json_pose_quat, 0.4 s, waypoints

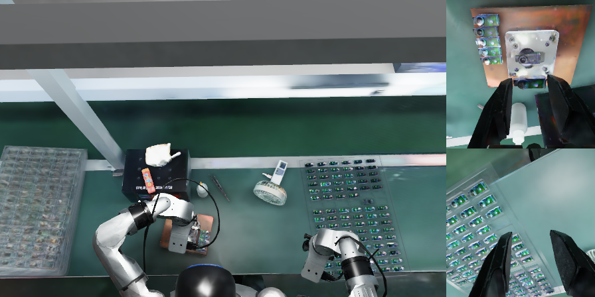R 154 -280 109, -1 0 -100, 41 91 -1, 36. L 232 85 94, -2 3 -100, 20 98 2, 32. Camera 37 -34 1119, 40 1 -92, -1 -100 -1
{"right": {"position": [0.154, -0.280, 0.109], "rotation": [0.005, -0.211, -0.977, 0.003], "gripper": 0.036}, "left": {"position": [0.232, 0.085, 0.094], "rotation": [0.010, -0.102, -0.995, -0.012], "gripper": 0.032}}

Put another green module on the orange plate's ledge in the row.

{"right": {"position": [0.154, -0.279, 0.109], "rotation": [0.006, -0.211, -0.977, 0.002], "gripper": 0.037}, "left": {"position": [0.244, 0.025, 0.052], "rotation": [0.002, -0.095, -0.995, -0.004], "gripper": 0.027}}
